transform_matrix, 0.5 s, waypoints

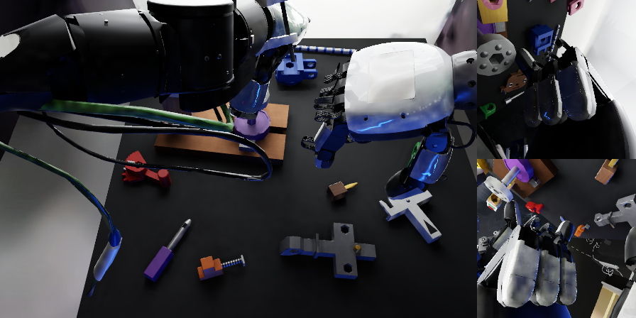R 370 -88 87, -46 33 -82, -45 -89 -11, 62, tips 39 116 69, 42 29 76, 23 74 4, 38 72 -9, 49 71 -26. L 497 24 89, -12 -24 -96, 90 -44 0, 42, tips 33 -106 76, 34 -37 78, 17 -76 7, 31 -76 -4, 42 -80 -24. Camera 138 46 463, 56 0 -83, -4 -100 -3
right matrix: 0.767 -0.451 -0.457 0.370 -0.322 -0.886 0.334 -0.088 -0.555 -0.109 -0.825 0.087; gripper: 0.062; thumb: 0.039 0.116 0.069; index: 0.042 0.029 0.076; middle: 0.023 0.074 0.004; ring: 0.038 0.072 -0.009; little: 0.049 0.071 -0.026
left matrix: 0.424 0.898 -0.121 0.497 0.866 -0.441 -0.238 0.024 -0.267 -0.004 -0.964 0.089; gripper: 0.042; thumb: 0.033 -0.106 0.076; index: 0.034 -0.037 0.078; middle: 0.017 -0.076 0.007; ring: 0.031 -0.076 -0.004; little: 0.042 -0.080 -0.024

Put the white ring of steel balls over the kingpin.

right matrix: 0.767 -0.452 -0.456 0.370 -0.324 -0.886 0.333 -0.088 -0.555 -0.108 -0.825 0.087; gripper: 0.066; thumb: 0.039 0.115 0.069
left matrix: 0.423 0.898 -0.118 0.498 0.867 -0.439 -0.235 0.024 -0.263 -0.003 -0.965 0.081; gripper: 0.000
